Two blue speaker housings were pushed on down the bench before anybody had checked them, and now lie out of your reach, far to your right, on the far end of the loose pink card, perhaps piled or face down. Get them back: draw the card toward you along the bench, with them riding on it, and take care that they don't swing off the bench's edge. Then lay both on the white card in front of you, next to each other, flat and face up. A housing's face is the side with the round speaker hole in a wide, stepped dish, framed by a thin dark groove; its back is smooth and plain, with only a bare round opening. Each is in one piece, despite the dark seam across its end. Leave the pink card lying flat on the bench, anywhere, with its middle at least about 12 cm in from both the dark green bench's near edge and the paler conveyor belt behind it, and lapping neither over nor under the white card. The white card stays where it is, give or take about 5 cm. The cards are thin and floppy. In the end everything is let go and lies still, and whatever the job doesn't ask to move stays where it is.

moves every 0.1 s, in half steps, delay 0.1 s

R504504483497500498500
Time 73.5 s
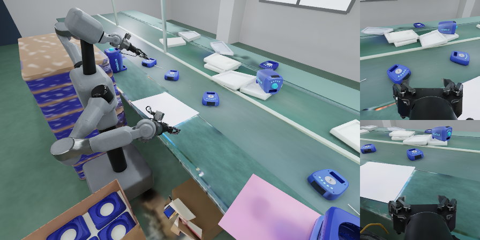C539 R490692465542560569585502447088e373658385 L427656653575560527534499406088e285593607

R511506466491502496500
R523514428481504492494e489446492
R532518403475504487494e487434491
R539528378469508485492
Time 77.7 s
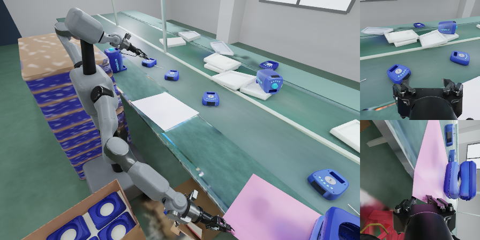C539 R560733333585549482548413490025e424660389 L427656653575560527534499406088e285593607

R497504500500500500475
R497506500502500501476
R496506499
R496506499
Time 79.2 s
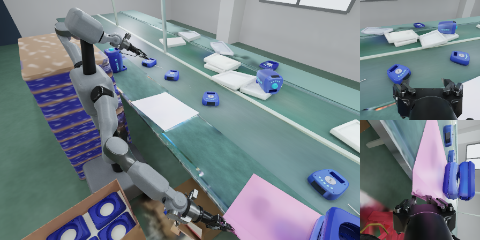C539 R559730333585550482549413489024e422659388 L427656653575560527534499406088e285593607

R489476505
R495488511
R501496516
R510500531
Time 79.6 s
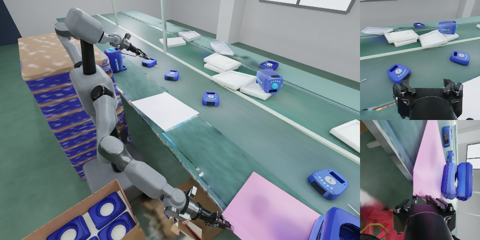C539 R558727334585550482549413489022e419656386 L427656653575560527534499406088e285593607

R516498543
R522496559
R525494569500500497490
R527494573
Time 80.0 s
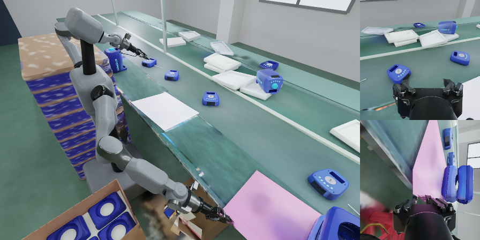C539 R561728343584551480549414489020e418656386 L427656653575560527534499406088e285593607

R529494577
R524492570
R523492572
R516492568501494498490
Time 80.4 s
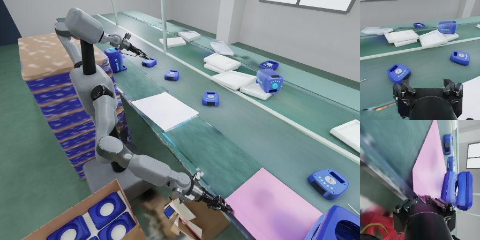C539 R564728355584550480549414489018e418656386 L427656653575560527534499406088e285593607

R512494562501492498490
R506494558501494498490
R503496556500494497490
R500496556500492497490
